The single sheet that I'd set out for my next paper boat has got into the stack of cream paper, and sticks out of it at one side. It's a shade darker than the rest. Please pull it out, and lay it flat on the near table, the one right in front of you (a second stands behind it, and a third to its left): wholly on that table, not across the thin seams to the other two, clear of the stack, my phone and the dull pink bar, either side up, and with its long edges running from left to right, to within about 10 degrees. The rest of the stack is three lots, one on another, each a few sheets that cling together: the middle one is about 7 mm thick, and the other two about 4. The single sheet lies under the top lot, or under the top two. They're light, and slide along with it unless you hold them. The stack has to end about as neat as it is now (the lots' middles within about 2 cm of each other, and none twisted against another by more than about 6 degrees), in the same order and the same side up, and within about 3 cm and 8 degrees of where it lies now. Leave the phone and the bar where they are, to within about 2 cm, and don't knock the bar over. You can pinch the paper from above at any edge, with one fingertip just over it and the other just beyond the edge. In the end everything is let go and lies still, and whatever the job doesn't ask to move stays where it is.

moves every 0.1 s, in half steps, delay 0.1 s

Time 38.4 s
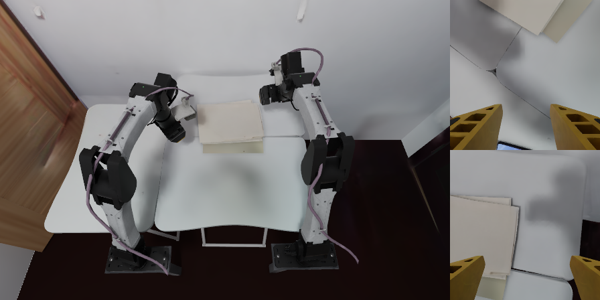C560 R544679413488582556598499522084 L455680373508598520558511420044

R400588584511496502500 L609580523498562511493
R400590570509496503500 L608580514498560511500
R401590561509496503500 L604580508499558510500
R412578549509498503500 L592570504500552507500
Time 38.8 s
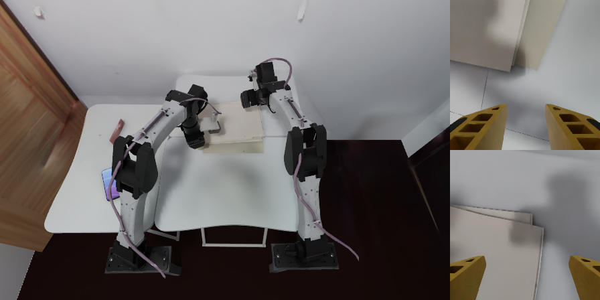C560 R527697426485580558596499527082 L473697374506599511530509405036

R423566540509498503500 L581560499500548507500
R445542530508500504500 L558540504502536503500
R461522524508502504500 L544524509506528501500
R478500522508504504500 L528506513506516498500
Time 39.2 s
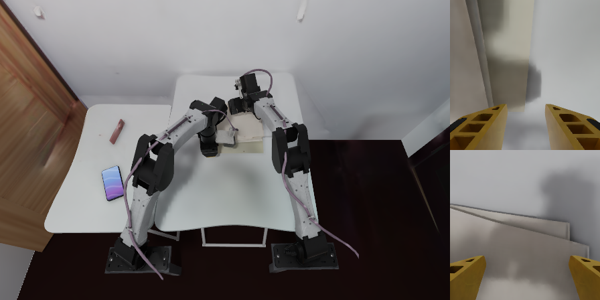C560 R515712430482579558595499530082 L484710371504600506506506400036

R486488519509504503500 L517496515506510498500
R489484517508502502500 L516492516506506498500
R490486514506502501500 L516492516505506497500
R491488511 L514494514505506497500
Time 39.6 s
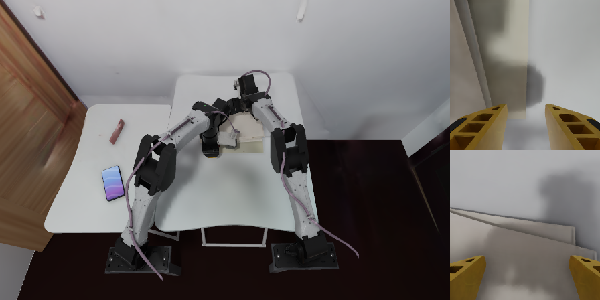C560 R514711431482578560595499530082 L485710371504600507504507400036

R491490511 L512494511503506498500
R492496506 L510496508
R495500503 L508496504
hold
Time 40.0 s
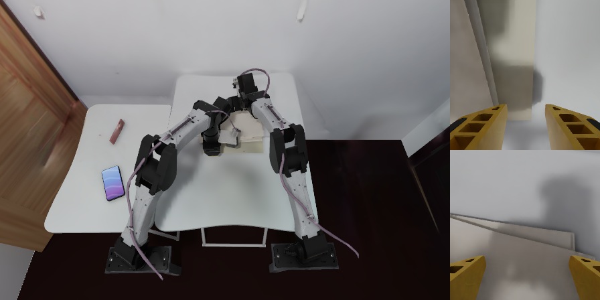C560 R513710432482577561596499529082 L486709373505600508502508400036

hold
hold
hold
hold
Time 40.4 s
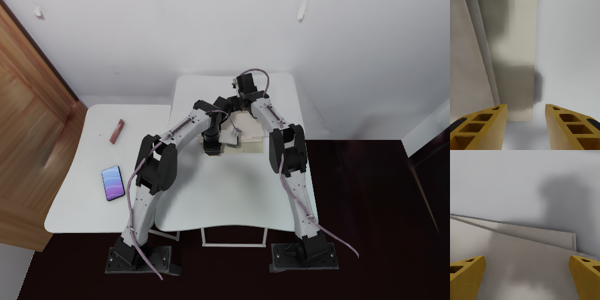C560 R513710432482577561596499529082 L487709373505600509501509400036

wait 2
R502512499 L501510497498502501500
R502522496497500499500 L500518493497504502500
R503536493494500499500 L498532489493504504500
R503550491492500498500 L496542486490504507500
R503554491491500497500 L494544487490502507500
R505550489491500497500 L493540490492500506500
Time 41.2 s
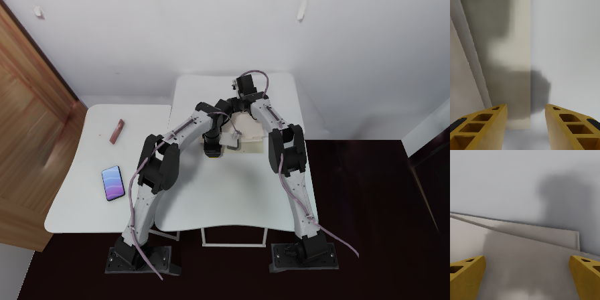C560 R513714432483578560596499529082 L487713372503600505500505400036

R505540489492500498500 L494528492493500504500
R505532489493500497500 L494524492495500503500
R503526491493500497500 L496522493495500503464
R503526491493500497500 L494522492495500503464
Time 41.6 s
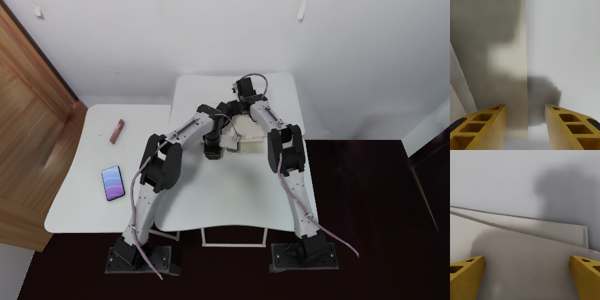C560 R513717431483580558596499529082 L487716372502600505500505400012

R503526491493500497500 L494524487492500503488
R503526491494500499500 L494522487492500503493
R503526491 L494522487492500503493
R503524491494500499500 L495520489494500502493
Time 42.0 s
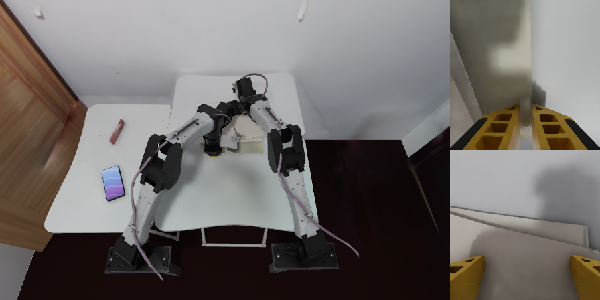C560 R513717431483580558596499529082 L486716372502600504499504400008

R503524491494500499500 L495520489494500502493
R503524491 L495520489494500502493
R503524491 L495520489494500502493
R503522491 L495518489494500502493
R503522491 L493518490494500502493
R503522491 L495518489494500502493
R503520491 L495518489494500502493
R503520491 L495518489494500502493
R503520491 L495518489494500502493
R503520491 L495518489494500502493
R503520491 L493518490494500502493
R503520491 L495518489494500502493
R503520491 L495518489494500502493
R503522491493498497500 L498500497500500500493
R503524491493498497500 L502480503503500498493
R503524491493498497500 L502474496
R503524491493498497500 L503468491
R503524491 L503470469
R503524491 L503470447
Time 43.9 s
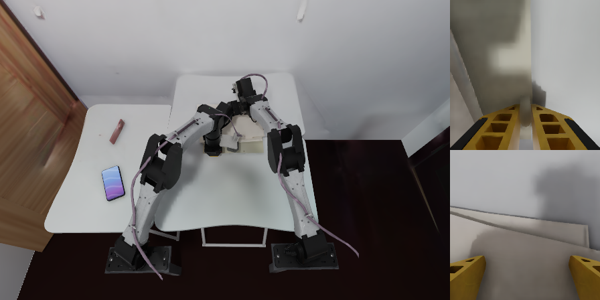C560 R513718431483580558596499528082 L487716372502600505499505400008

R503524491493500497500 L500470418502500496493
R503524491493500497500 L500470392
R503524491493500497500 L496472368492498498493
R503524491495498496500 L503470378497496495493
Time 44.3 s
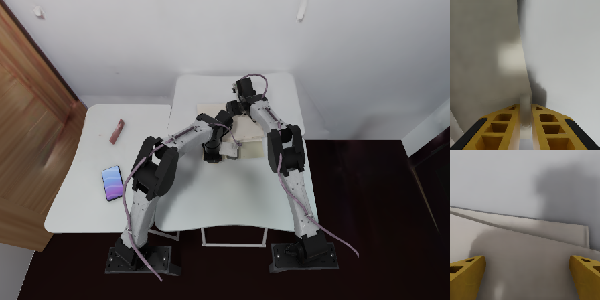C560 R513718431483580558596500528082 L486716362502600507498508400008

R504524492 L501472379497494495493
R504524492495498496500 L501472379497494495493
R504524492495498496500 L503474385498494494493
R504524492495498496500 L499476387498494494493
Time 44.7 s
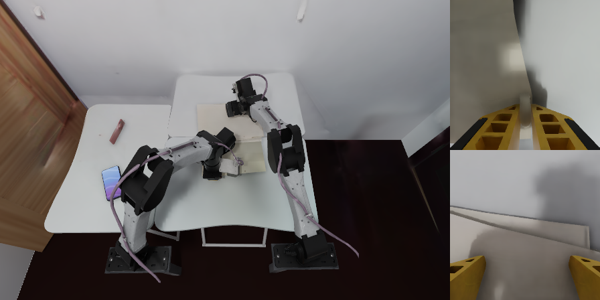C560 R513718431483580558596500528082 L486716344502600506498506400008

R504522492495498496500 L498480400498494497493
R504522492 L503480421501492494493
R504520492 L504480449503490493493
R504520492 L503482462503492493493
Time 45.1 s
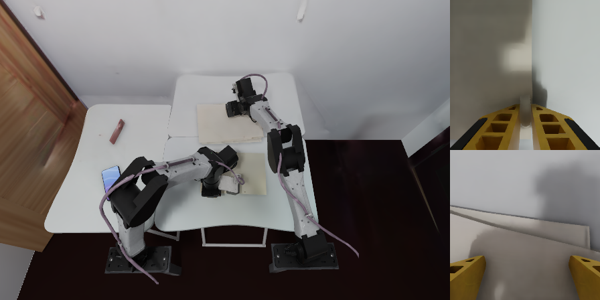C560 R513718431483580558596500528082 L486716328500600503497503400008

R504520492 L503482479503492493493
R504520492 L503482486503494493493
R504520492 L503480491504496492493
R504520492 L502480492503496493493
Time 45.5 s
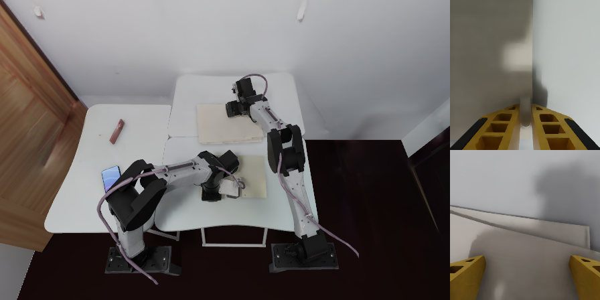C560 R513718431483580558596500528082 L486716325499600503499503400008

R504520492 L502480492503496493493
R504520492 L503480493503496493493
R504520492 L505482497503498493493
R504520492 L507482503504498492493
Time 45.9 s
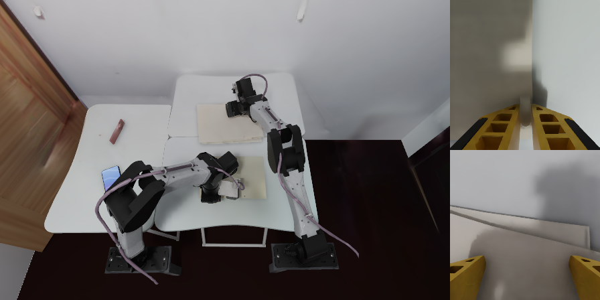C560 R513718431483580558596500528082 L485716323500600502500502400008

R504520492 L506482506506498494493
R504520492 L507484510507500496493
R504520492 L507490510
R504520492 L504496507
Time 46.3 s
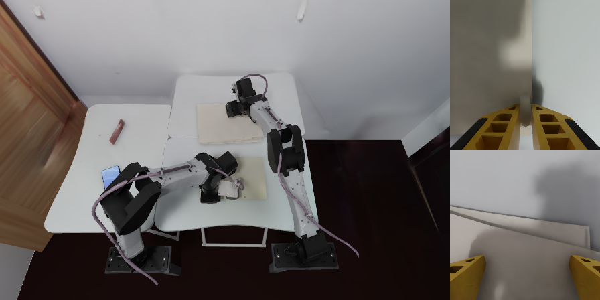C560 R513718431483580558596500528082 L485714323502600503501503400008

R504520492 L502496506
R504520492 L502496506
R504520492 L502496506
R504520492 L501498504
R504520492 L501498504
R504520492 L501498504
R504520492 L501498504
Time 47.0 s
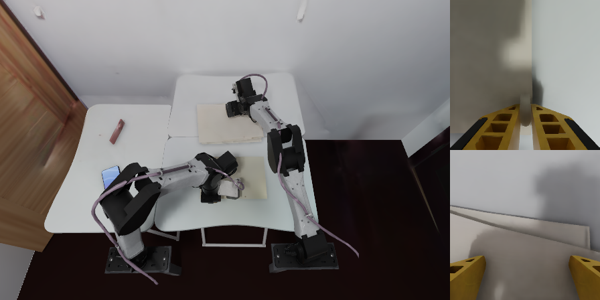C560 R513718431483580558596500529082 L486714323502600504500504400008

R504520492 L502498503
R504520492 L502498503
R504520492
R504520492 L502498503
R504520492
R504520492
R504520492 L502498503499500498517
R504520492 L501498502499500498517
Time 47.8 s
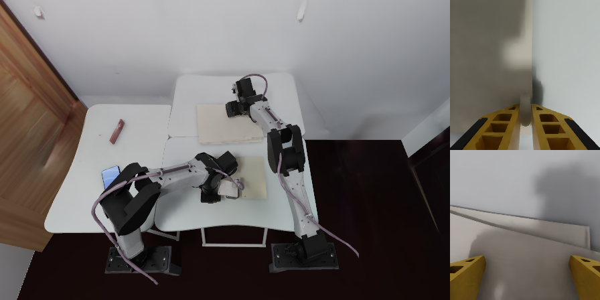C560 R513718431483580558596500529082 L485714324502600504500504400010

R504520492 L501498502499500498512
R504520492
R504520492
R504518492
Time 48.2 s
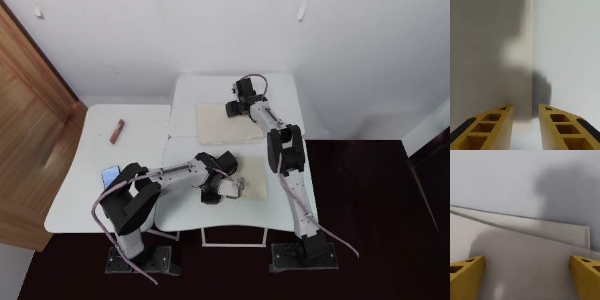C560 R513718431483580558596500529082 L486714324502600504500504400023

R502498499500500500500 L506488501502500496513
R501476504504500502500 L508476504504500492513
R499450506508500502500 L513450508512500485506
R498422508512500504500 L517430511515500480500
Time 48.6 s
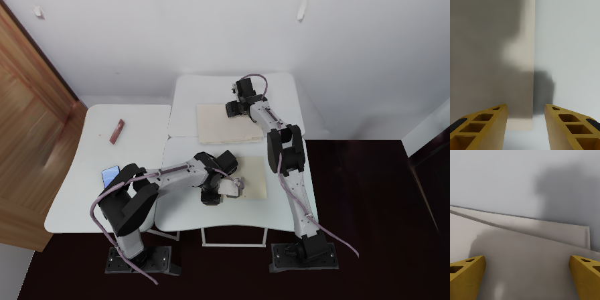C560 R513718431483580558596500529082 L486712324504600506500506400035

R498394511518500505500 L516418509519500478500
R497366514522500507500 L513420508517500479500
R497354514524500508500 L508436504515500483500
R497340517528500510500 L504448502510500486500
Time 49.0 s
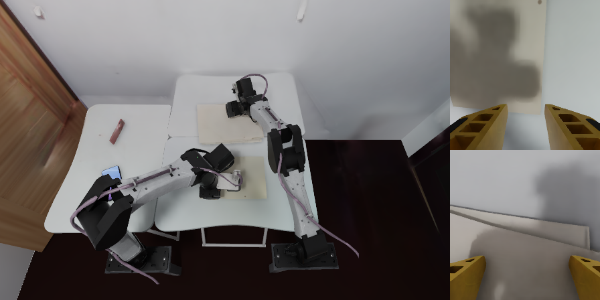C560 R513718430483581557596499529082 L489697326519596519502519402036

R494338521531502510500 L500470500506500491500
R494336523531502510500 L500484500
R493336529532502512500 L501496497
R490336528532502512500
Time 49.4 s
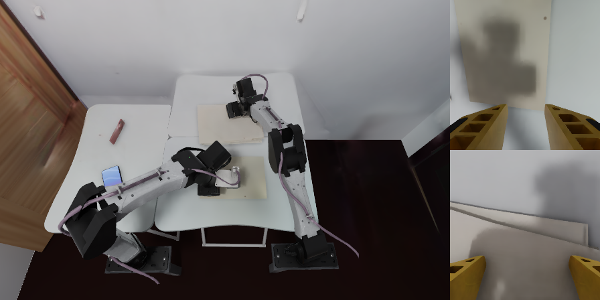C560 R514717429484581556596499529082 L489692327523595522503522403036

R490336528532502512500
R490336528532502512500
R490336528532502512500
R490336528532502512500
R492344527531502513500
R492366524527502511500
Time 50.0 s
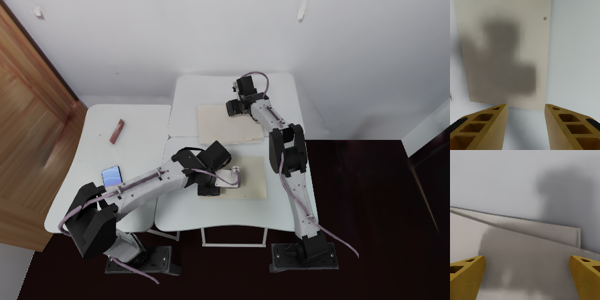C560 R514712430483579559596498529082 L489692327523595522503522403036

R493398519520500508500
R496436512513500506500
R498474504505500504500
hold
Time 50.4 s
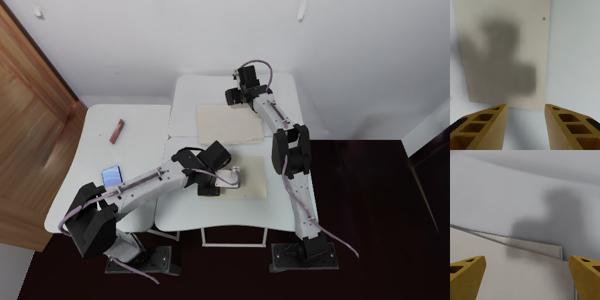C560 R513696433481571567596499529082 L489692326523595522503522402036

R499506498
R499506498
R500506500
R500506500
R500506500
R500506500
R502506499
R501508497
R499510498
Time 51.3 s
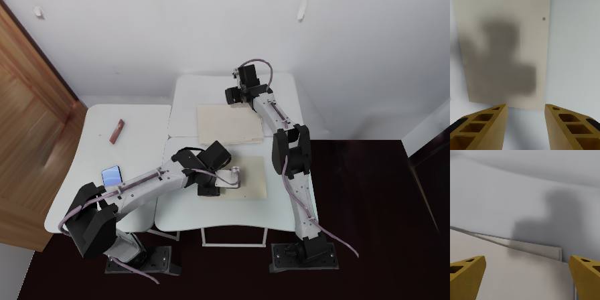C560 R513696434481571568596499528082 L489692326523595522503522402036

R501510497
R501508497
R501508497
R499508498
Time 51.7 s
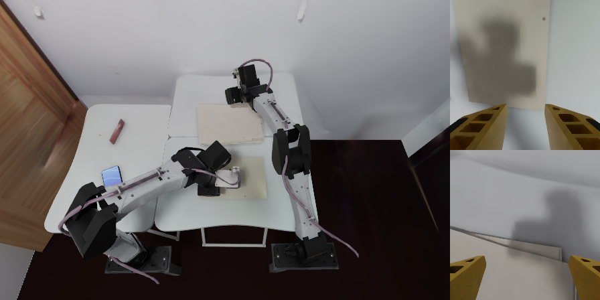C560 R513696434481571568596499528082 L489692326523595522503522402036

R499508498
R500508500
R502508499
R500508500
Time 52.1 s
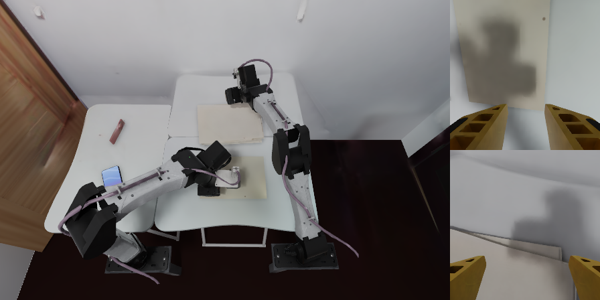C560 R513696433481571568596499528082 L489692326523595522503522402036

R500508500
R499506498
R500506500
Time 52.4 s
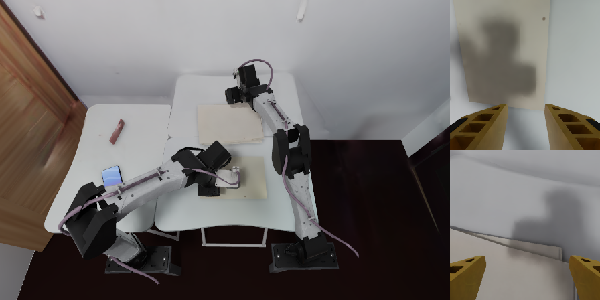C560 R513696433481571567596499529082 L489692326523595522503522402036

done
